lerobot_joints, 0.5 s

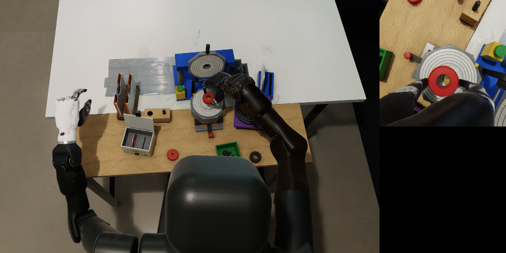R joints -75 -19 46 30 -31 6 57, 549 -12 139, -15 21 -97, 83 56 -1, 43, tips -19 78 183, -19 136 191, -27 87 128, -44 92 126, -64 97 121. L joints -16 31 25 -12 38 -2 -16, 479 395 241, 83 -35 -44, 54 25 80, 30, tips -2 101 164, -4 155 169, 13 111 115, 30 104 112, 46 110 111. Camera -16 42 1180, 40 1 -92, 5 -100 1
{"right_j1.pos": -75.1, "right_j2.pos": -18.6, "right_j3.pos": 46.1, "right_j4.pos": 30.4, "right_j5.pos": -30.8, "right_j6.pos": 6.2, "right_j7.pos": 57.1, "right_grip.pos": 42, "right_thumb_x.pos": -19.1, "right_thumb_y.pos": 78.1, "right_thumb_z.pos": 182.9, "right_index_x.pos": -19.4, "right_index_y.pos": 136.3, "right_index_z.pos": 191.1, "right_middle_x.pos": -26.7, "right_middle_y.pos": 86.8, "right_middle_z.pos": 127.7, "right_ring_x.pos": -44.2, "right_ring_y.pos": 92.0, "right_ring_z.pos": 125.5, "right_little_x.pos": -63.9, "right_little_y.pos": 96.9, "right_little_z.pos": 120.8, "left_j1.pos": -15.7, "left_j2.pos": 31.3, "left_j3.pos": 25.1, "left_j4.pos": -12.2, "left_j5.pos": 38.1, "left_j6.pos": -2.0, "left_j7.pos": -16.1, "left_grip.pos": 33, "left_thumb_x.pos": -2.4, "left_thumb_y.pos": 101.2, "left_thumb_z.pos": 163.7, "left_index_x.pos": -3.7, "left_index_y.pos": 155.0, "left_index_z.pos": 168.7, "left_middle_x.pos": 12.7, "left_middle_y.pos": 111.1, "left_middle_z.pos": 115.0, "left_ring_x.pos": 29.8, "left_ring_y.pos": 104.4, "left_ring_z.pos": 112.1, "left_little_x.pos": 45.8, "left_little_y.pos": 109.8, "left_little_z.pos": 111.5}

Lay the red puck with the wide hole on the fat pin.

{"right_j1.pos": -75.6, "right_j2.pos": -17.3, "right_j3.pos": 46.1, "right_j4.pos": 37.1, "right_j5.pos": -29.8, "right_j6.pos": 1.8, "right_j7.pos": 54.7, "right_grip.pos": 0, "right_thumb_x.pos": -19.1, "right_thumb_y.pos": 78.1, "right_thumb_z.pos": 182.9, "right_index_x.pos": -19.4, "right_index_y.pos": 136.3, "right_index_z.pos": 191.1, "right_middle_x.pos": -26.7, "right_middle_y.pos": 86.8, "right_middle_z.pos": 127.7, "right_ring_x.pos": -44.2, "right_ring_y.pos": 92.0, "right_ring_z.pos": 125.5, "right_little_x.pos": -63.9, "right_little_y.pos": 96.9, "right_little_z.pos": 120.8, "left_j1.pos": -15.7, "left_j2.pos": 31.3, "left_j3.pos": 25.1, "left_j4.pos": -12.2, "left_j5.pos": 38.1, "left_j6.pos": -2.0, "left_j7.pos": -16.1, "left_grip.pos": 38, "left_thumb_x.pos": -2.4, "left_thumb_y.pos": 101.5, "left_thumb_z.pos": 163.6, "left_index_x.pos": -3.7, "left_index_y.pos": 154.4, "left_index_z.pos": 168.6, "left_middle_x.pos": 12.7, "left_middle_y.pos": 111.1, "left_middle_z.pos": 115.0, "left_ring_x.pos": 29.8, "left_ring_y.pos": 104.4, "left_ring_z.pos": 112.1, "left_little_x.pos": 45.8, "left_little_y.pos": 109.8, "left_little_z.pos": 111.5}
